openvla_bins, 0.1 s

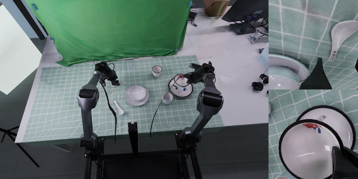R 391 -55 1079, -13 29 95, 96 26 5, 8. L -132 -64 1160, 37 37 85, -32 -81 49, 61. Camera 1022, -2 -50 -86

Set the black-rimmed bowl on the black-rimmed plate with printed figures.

131 130 130 128 128 128 0 128 128 128 128 128 128 161
